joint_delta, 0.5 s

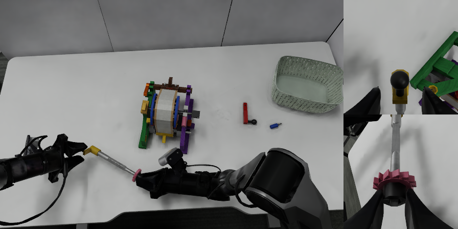R joints 53 125 -40 -27 -59 54, 200 101 58, 20 92 -35, 59 -40 -71, 19. L joints 32 94 -29 -72 51 37, 277 276 86, 43 -59 -68, 61 -36 70, 36. Camera 14 11 861, 43 0 -90, -4 -100 -2

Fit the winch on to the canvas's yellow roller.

R500500500500500500481 L440554501413465558499
